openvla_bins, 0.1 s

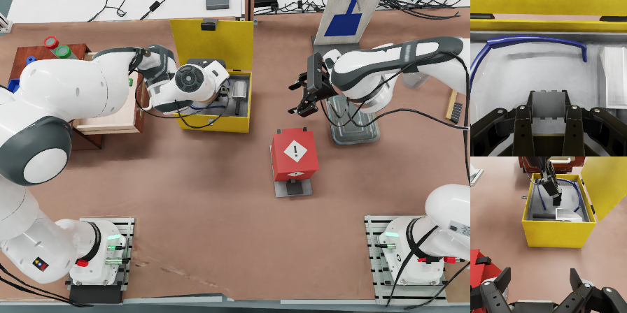R 188 -194 973, -66 18 73, 9 -95 31, 88. L -79 -234 1050, 11 -12 99, 99 5 -10, 35. Camera 1038, -5 -32 -95

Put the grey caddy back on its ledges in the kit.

128 128 128 128 128 128 254 128 129 130 128 128 128 0
